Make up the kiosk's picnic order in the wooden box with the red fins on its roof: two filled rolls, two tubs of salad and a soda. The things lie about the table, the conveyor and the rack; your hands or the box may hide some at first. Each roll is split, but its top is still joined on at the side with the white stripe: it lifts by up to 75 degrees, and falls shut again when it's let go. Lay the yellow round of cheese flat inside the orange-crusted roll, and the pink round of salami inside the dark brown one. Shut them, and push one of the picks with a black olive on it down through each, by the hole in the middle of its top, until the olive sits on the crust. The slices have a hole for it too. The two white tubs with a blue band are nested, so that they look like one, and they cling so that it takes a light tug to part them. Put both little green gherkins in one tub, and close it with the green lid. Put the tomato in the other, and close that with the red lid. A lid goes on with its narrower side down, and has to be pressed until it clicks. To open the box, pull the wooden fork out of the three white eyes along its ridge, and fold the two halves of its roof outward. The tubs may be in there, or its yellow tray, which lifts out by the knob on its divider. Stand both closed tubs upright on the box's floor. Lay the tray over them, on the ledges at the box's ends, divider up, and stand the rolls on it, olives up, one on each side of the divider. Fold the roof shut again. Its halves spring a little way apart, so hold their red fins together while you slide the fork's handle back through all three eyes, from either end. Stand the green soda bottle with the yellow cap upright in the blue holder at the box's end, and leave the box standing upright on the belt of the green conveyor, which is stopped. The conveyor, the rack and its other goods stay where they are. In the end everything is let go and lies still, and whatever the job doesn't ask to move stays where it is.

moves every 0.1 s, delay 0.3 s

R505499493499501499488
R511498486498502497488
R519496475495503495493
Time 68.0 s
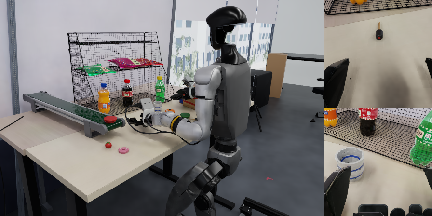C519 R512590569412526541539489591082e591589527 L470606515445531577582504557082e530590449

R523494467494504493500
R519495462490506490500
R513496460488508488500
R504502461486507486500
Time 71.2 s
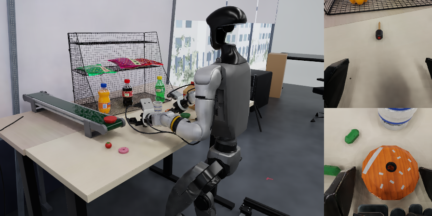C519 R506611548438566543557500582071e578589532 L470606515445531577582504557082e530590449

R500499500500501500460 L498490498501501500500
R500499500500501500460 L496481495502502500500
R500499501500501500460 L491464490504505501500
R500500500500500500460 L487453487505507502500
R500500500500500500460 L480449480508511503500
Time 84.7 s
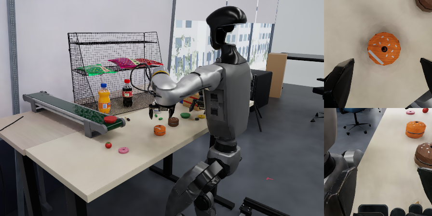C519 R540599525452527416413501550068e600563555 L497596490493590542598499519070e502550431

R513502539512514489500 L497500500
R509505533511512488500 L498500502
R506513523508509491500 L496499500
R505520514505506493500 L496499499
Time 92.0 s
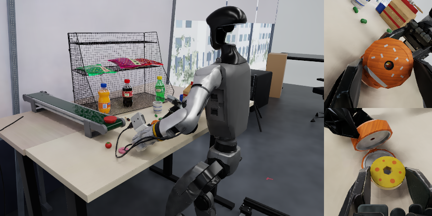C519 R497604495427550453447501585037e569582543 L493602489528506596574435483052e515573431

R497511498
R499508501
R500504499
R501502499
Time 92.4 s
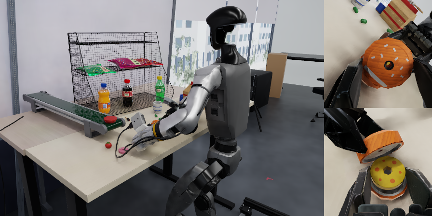C519 R494607492427551454447500585037e566583540 L493602489528506596574435483052e515573431

R501502499
R501501499
R501502499
R501502499
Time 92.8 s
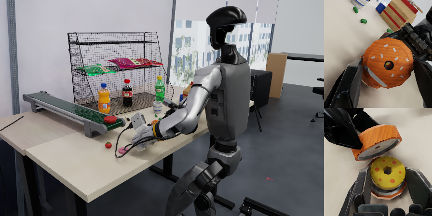C519 R494608493427551455448500585037e566583540 L493602489528506596574435483052e515573431

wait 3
R500500500499500500514
R500500500499500500512
R500500500500500500510
hold
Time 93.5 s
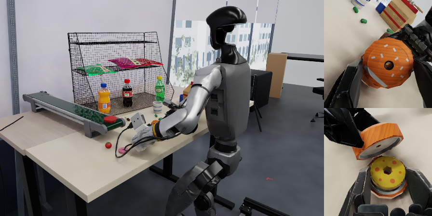C519 R494608492427551455448500585038e566583540 L493602489528506596574435483052e515573431

hold
hold
R505496503
R510492506
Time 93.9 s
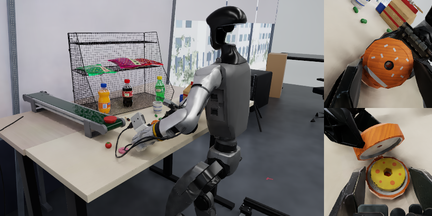C519 R494608492427551454447501585048e566583540 L493602489528506596574435483052e515573431

R517487510
R521485511
R520485509
R517485506
R510490503
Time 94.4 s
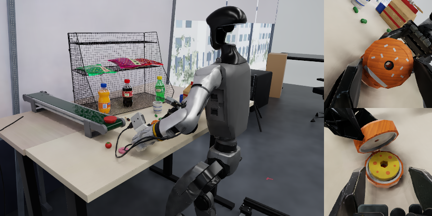C519 R498606496427551456448499585048e569582543 L493602489528506596574435483052e515573431

R505496501
R502499500
hold
hold
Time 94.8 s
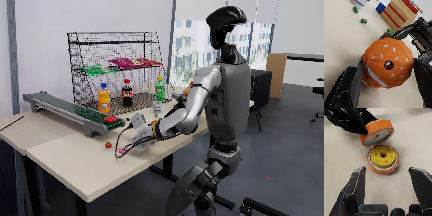C519 R503602498426551455447499585048e573581546 L493602489528506596574435483052e515573431

hold
hold
hold
hold
R506496505500501501500 L500500500496500503490
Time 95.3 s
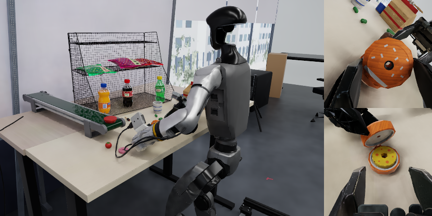C519 R503601498427551455447500585048e574581546 L493602489528506596574435483052e515573431

R512491511 L501501501492500506490
R513486526500507503500 L503501503485500510490
R511482536500511505500 L504502506481500513490
R508479548499516508500 L505502507477500516490
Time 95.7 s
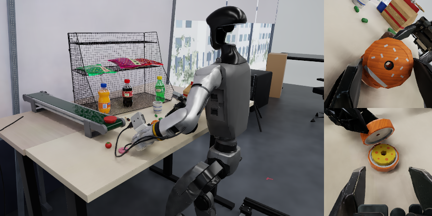C519 R505601499426551455448500585048e576580547 L493603489528509596575436484052e515572430

R505473554499519512500 L505502508476500518490
R503471559499522514500 L505503508475500518490
R503471560500524515500 L505504508474500518490
R503470562500525515500 L504504506476500516490
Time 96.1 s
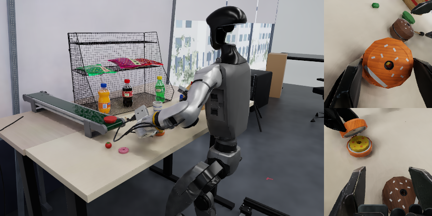C519 R509597514418548467462497592048e587577550 L494604490524537590584446500052e514564425

R503469563501526515500 L505505504478500515490
R504470565501527515500 L503505502483499512490
R505474566501527514500 L503505500486499509490
R507475567501526513500 L502504499491499505490
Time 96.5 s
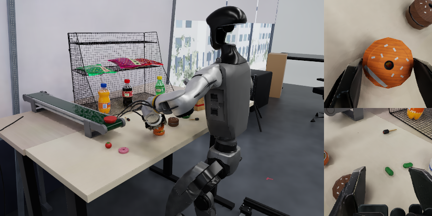C519 R511588537406533497495494600048e600572550 L495605493511569571594470514052e510555424

R508475567501525512500 L502503498495500502490
R508479560501522510500 L500502498
R508481554500519509500
R507485544501515506500
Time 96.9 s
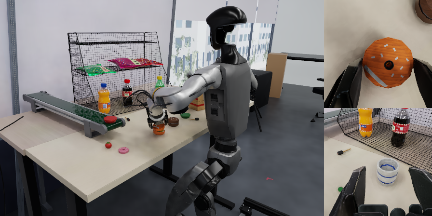C519 R513580557405520523522495597048e604571548 L495606493506577563596479517052e508554426

R505487536501512505500
R503492522501507503500e496504499
R502496512501504502500
R502498506
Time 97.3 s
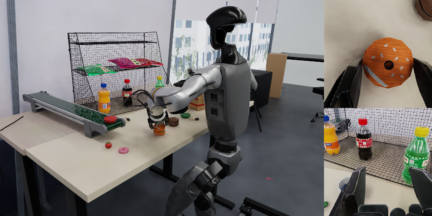C519 R515575574410511543543498590048e603572548 L496606493506578562596479517052e508554426

R501499504
R501499503
R501500503
R501499503
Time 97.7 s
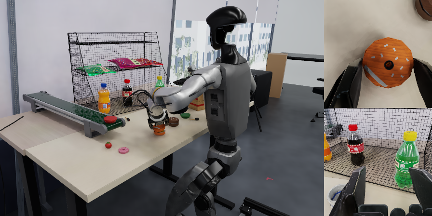C519 R515573577412509546547501588048e602573547 L496606493506578562596479517052e508554426

R501499502
hold
hold
hold
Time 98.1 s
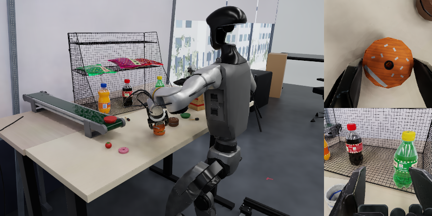C519 R515573578412509547547500588048e602573547 L496606493506578562596479517052e508554426

hold
R499494492502496500522 L501500500500500500519
R498488483505492501522 L500500500500500500519
R496480469508484501512 L501500500500500500516
R495475460510480501500
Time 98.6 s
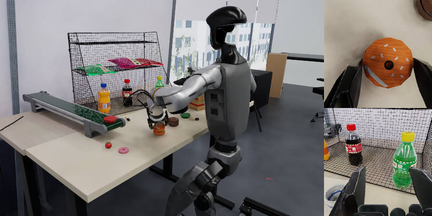C519 R516573578412509547547499588053e603572548 L495606493506578562596479517052e508554426

R495478454509476494500 L501491497
R495483452507475488500 L501481494
R495493454503476481500 L500470490
R496498457501477478500 L497462490504500500500
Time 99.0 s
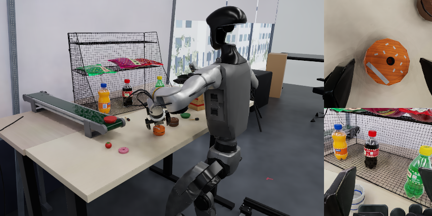C519 R514567568405506531530489595070e605567549 L495606493505578562596480517069e508553426

R497504461500479475500 L489469485506499503500
R499508465499481473500 L479475482509497507500
R500514466498483472500 L467488468510495511500
R502522467498484469500 L461498456510493513500
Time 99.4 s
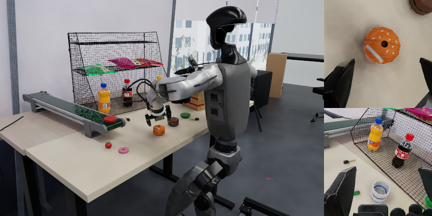C519 R512562552403524503497476597070e603555556 L496598487507579561596477519069e511546423

R503531468499485467500 L455503448512492516500
R504538470501486464500 L456504445512492516500
R505543474504488464500 L458506444511492515500
R505544476506490465500 L463508445510492513500
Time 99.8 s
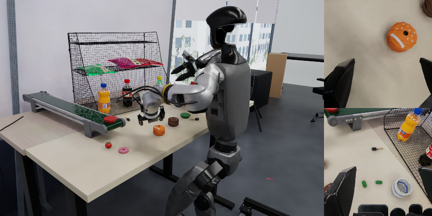C519 R510561539415549483468476592070e590546562 L486595476494570571596484524069e523551417

R505550477508491466500 L470510452508493509500
R505553478509492467500 L476511458506494507500
R504552482510493470500 L486517471503497504500
R504548484510494474500e457495477 L494524481
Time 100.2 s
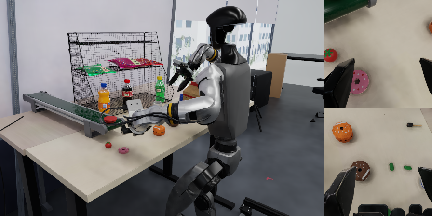C519 R510574527443578474445487582070e569543563 L471596457474555579594497533069e528559417

R503540493508497482500e473498483 L501520490
R500533499505499490500 L503511495
R499519501502500496500 L504504497
R497507501 L503502498
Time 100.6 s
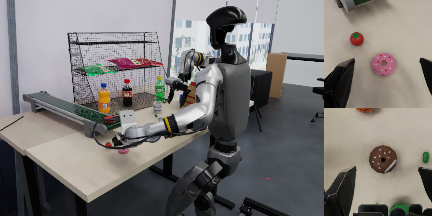C519 R513593518478596480433500574070e552544556 L465602449467549581593501537069e524565421

R497500502 L502501498
R498499501 L502501499
R498499500
R498499500
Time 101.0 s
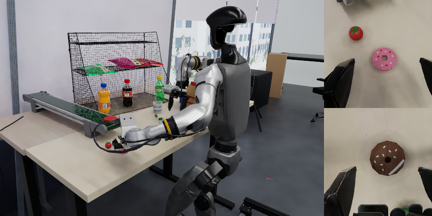C519 R513598519482597482433501574070e549545555 L466603448468550580593501537069e524566421

hold
hold
hold
hold
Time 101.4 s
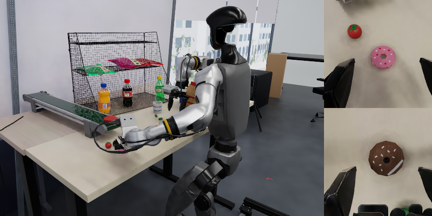C519 R513598519482597482433501575070e549545555 L466603448468550580593500537069e524566421

hold
hold
R499507499 L497506504500500500488
R498514498 L495513509501499500488
R497522499 L493520512500499500493
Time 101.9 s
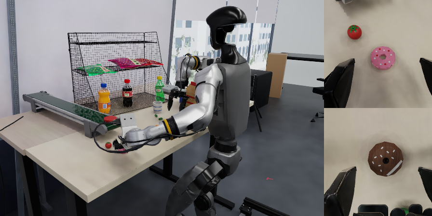C519 R512598519481597482433501574070e549545554 L466603448468550580593500536069e524566421

R497525500 L494526512
R497521500 L496523510
R497517500 L498520507
R499510500 L500512503
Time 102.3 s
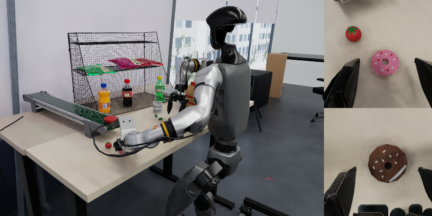C519 R512603518482597482433502574070e549547554 L464607452468549581593500537058e522569424

R500505500 L501507501
L501503500
L501502501
L501503501
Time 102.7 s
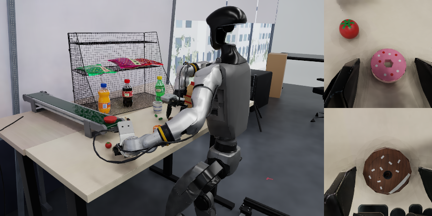C519 R511608518481597482433501575070e548551553 L463612454468550581593500537058e519571427

L501503501
L501502501
hold
hold
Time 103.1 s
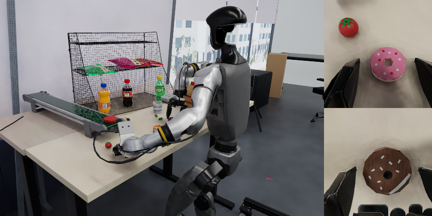C519 R511608518481597482434501575070e549551553 L464612454468550580593500537058e519572427

hold
R500500500500500500460 L500500501500500500460
R500500500500500500460 L500500501500500500460
R500500500500500500460 L500500500500500500460
R500500500500500500460 L500500500500500500463
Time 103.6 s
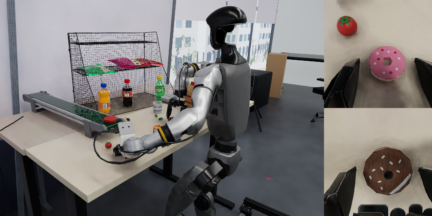C519 R511608518481597482433501575063e549551553 L464613454468550580593500537051e519572427

R500500500500500500460 L500500500500500500463
R500500500500500500460 L500500499500500500463
R500498500495500500490 L500489500
R500497501490500500490 L500478500
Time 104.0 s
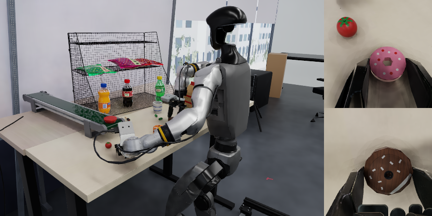C519 R511608518481597482433501575052e549551553 L464612454468550580593500537037e520571426

R499495501483499501490 L499464505
R498494499479499502490 L497456512502501502490
R498493499477498502490 L499460525503503501490
R499493499477498502490 L500467535503504501490
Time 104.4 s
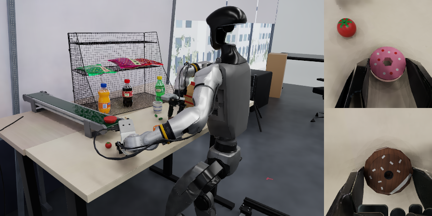C519 R511608518482595475434507575052e551551555 L465609453469552579593500537037e521569424

R498493501477499502490 L510476546502506501490
R498494501476499502490 L519482551501508500490
R498494502476499502490 L532488554501510500490
R498494504477499502490 L541493555501511500490
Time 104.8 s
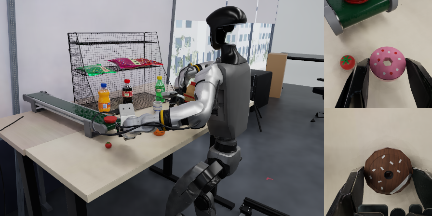C519 R512606519481583447434529569052e559552559 L465597464472551582595500532037e522563420

R498494505477500501490 L549497553501511500490e506507500
R498494506477500501490 L553500551501511500490e505511503
R498495506477500502490 L556505545500510500490
R498495507477500502490 L560509541499510501490
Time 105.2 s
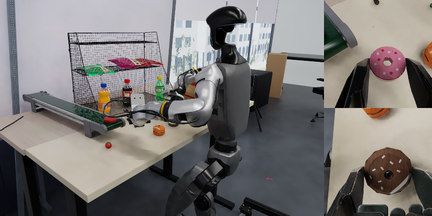C519 R511604519481566428433545559052e562556560 L475594480481550584598500522037e523562419

R498496508477501502490 L561514534499508500490
R498496508477501501490 L559516529500507500490
R498497509481502501490 L549517528500506500490
R499498508484502500490 L539516529500505501490
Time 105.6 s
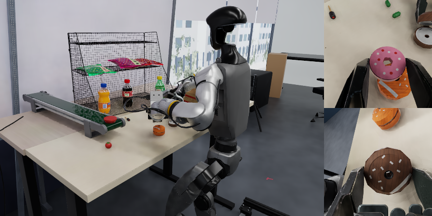C519 R511603520481543412432559543052e562562557 L494596496491550586599499510037e525566421

R499498507490502500490 L524515529500503501490
R499499505495502500490 L515516527
R499499503 L507510517
R499498501 L505508506
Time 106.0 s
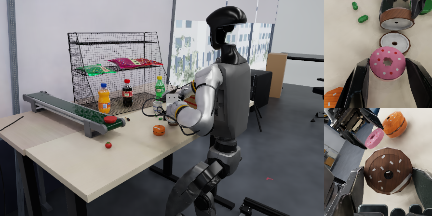C519 R511603522481521404432567528052e558567553 L510602508496550587600500504037e526573425

R499498501 L504503500
R499498500 L503500501
R499498500 L502499502
L502499502
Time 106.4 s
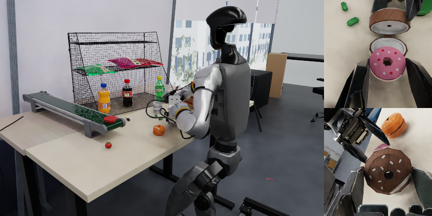C519 R511603523480521404432568529052e557568552 L511605512497551586600500504037e524577429

L502499501
L501499501
hold
hold
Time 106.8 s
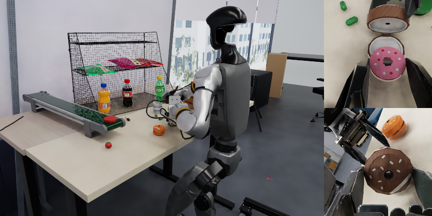C519 R511602523480520404432568528052e557568552 L511605512497551586600500504037e524577429

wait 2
L500500507
L500502513
L500505517
L500509516
L500511510
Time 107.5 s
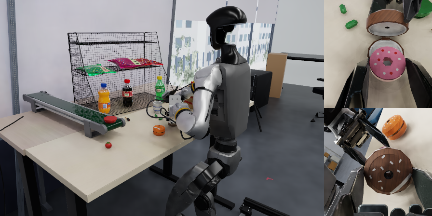C519 R511602523480520404432568528052e557568552 L511604514497549587600500503037e524578431

L500514504
L500510500
L500504500
hold
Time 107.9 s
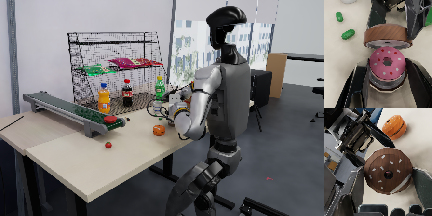C519 R511602523480520404432568528052e557568552 L511606520497550587600500503037e522582436

hold
hold
hold
L500501500500500499514
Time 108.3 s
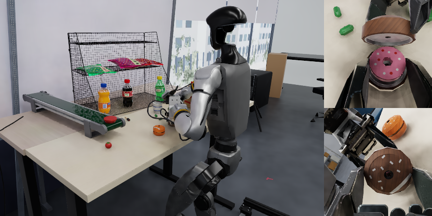C519 R511602523480520404432568528052e557568552 L512608520497550587600500503037e522582436

L500501500500500500511
L500501500500500500509
hold
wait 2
L500497494
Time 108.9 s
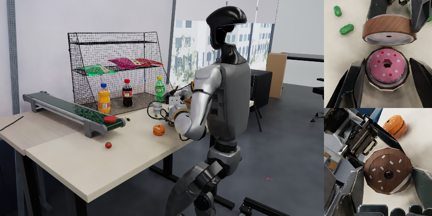C519 R511602523480520404432568528052e557568552 L511608520497550587600500503047e522582436

L500493488
L500486481
L500482479
L500482480
L500483483
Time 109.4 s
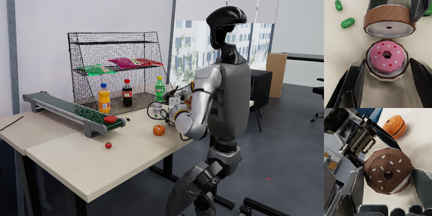C519 R511602523480520404432568528052e557568552 L511608516497552586600500504047e523580433

L499487492
L499492498
L499495501
L500497500
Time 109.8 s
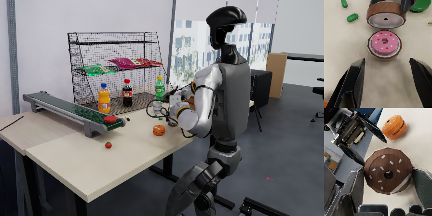C519 R511602523480520404432568528052e557568552 L512603509497551586600500504047e525575427

L501498500
hold
hold
hold
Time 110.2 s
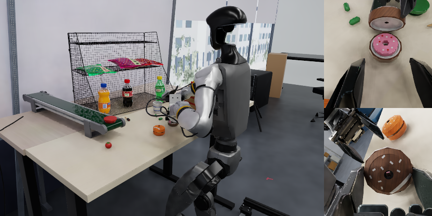C519 R511602523480520404432568528052e558567552 L511602509496550586600500504047e526574426

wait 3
R500500498505500500490 L499495493
R500501498510500500490 L498491486
R501501494518499499490 L487486483506502499500
R501503491523499499490 L476482485512504500500
R502503488528498498490 L460480484519506500500
R502505488530498498490 L454479483523508500500
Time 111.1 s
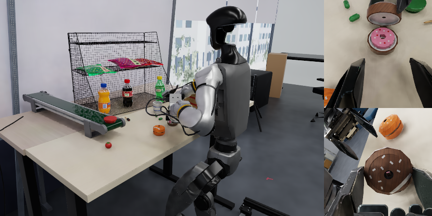C519 R511602523478527406432565535052e559565554 L512600505498550586600499503047e527571423

R503506489531499498490 L451479482524508500500
R504508491532500498490 L453480482522507500500
R503507493529500498490 L462485483517505499500
R503506495526500498490 L469489485513503499500
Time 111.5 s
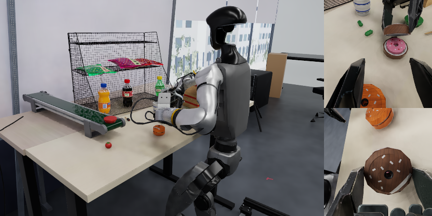C519 R510603521479557421433550554052e562557559 L500594500507530595600498493047e527570423

R503505496520500498490 L482494490507501499500
R503504497516500499490 L489497494503499499500
R501502499509501499490 L495498497
R500500499503501500490 L496498499
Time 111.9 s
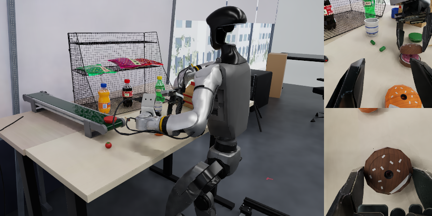C519 R510605519480582446433529568052e559552560 L489589496515510598599500485047e521574428

L496498499
L496499499
L496499499
L497499500
